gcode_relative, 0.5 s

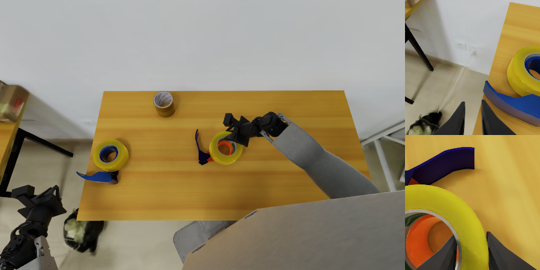R 401 -218 89, 43 46 -78, 69 -72 -4, 30. L 504 421 162, 81 -17 -56, -21 -98 0, 17. Base. Head -29 68. Camera 184 24 852, 33 -18 -93, -50 -87 0

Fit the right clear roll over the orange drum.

T1 G91 G1 X6.8 Y-0.2 Z-16.8 A-3.6 B3.1 C0.2 S0.0
T2 G91 G1 X0.0 Y0.0 Z0.0 A0.0 B0.0 C0.0 S16.9
